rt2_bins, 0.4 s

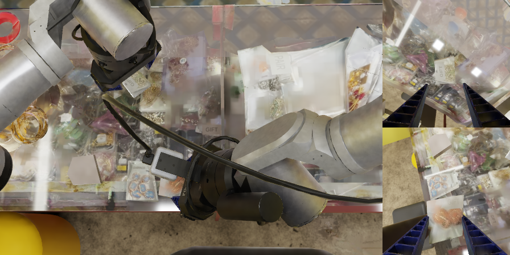R 256 58 55, 8 55 -83, 96 -27 -8, 56. L 460 148 52, 8 5 -100, 62 -79 1, 63. Camera 154 4 893, 24 4 -97, 0 -100 -4

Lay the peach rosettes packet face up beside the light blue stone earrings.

0 134 122 106 98 120 160 155 129 128 129 127 128 128 103
